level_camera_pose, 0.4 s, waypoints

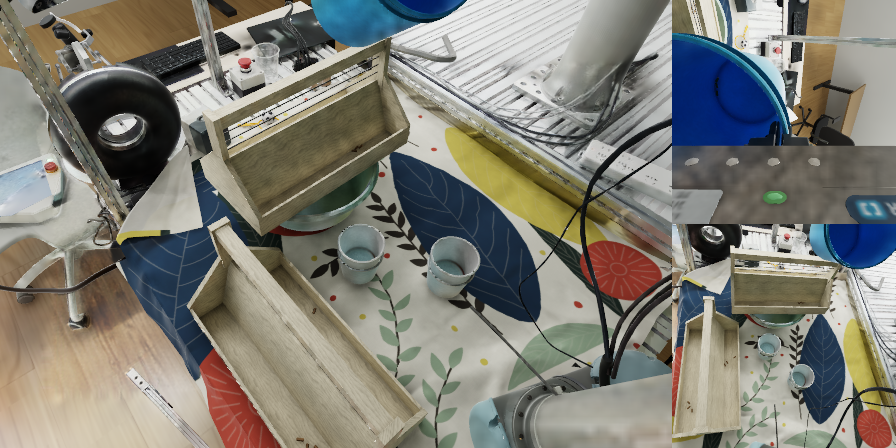R 69 142 648, -35 67 65, -45 -74 51, 3. Camera 705, 1 79 61, 100 -1 0
R517535412465567565455426551003

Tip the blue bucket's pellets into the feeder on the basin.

R510527414461558572460419543000
